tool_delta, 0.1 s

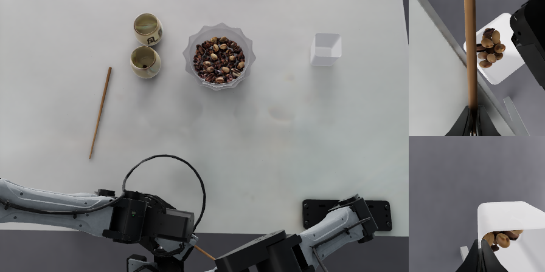R -128 943 -90, -9 94 32, 0 -32 95, 2. L -135 857 -13, 10 99 -8, -55 -1 -84, 6. Camera 872, -4 97 23, 100 4 0

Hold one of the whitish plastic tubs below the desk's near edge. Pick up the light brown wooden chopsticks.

R506504502499500500498 L504505498500502498495
